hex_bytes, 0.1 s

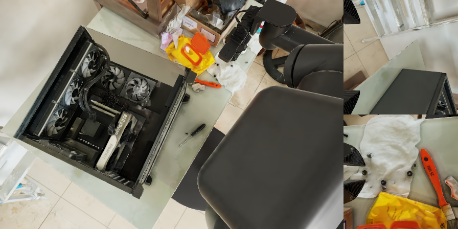R 257 844 441, 0 100 0, -82 0 58, 23. L -352 632 -365, -37 58 72, 89 0 46, 105. Camera 897, 0 98 20, 100 0 0

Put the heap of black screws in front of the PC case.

80580383B7F6802806C80800800800800800800000
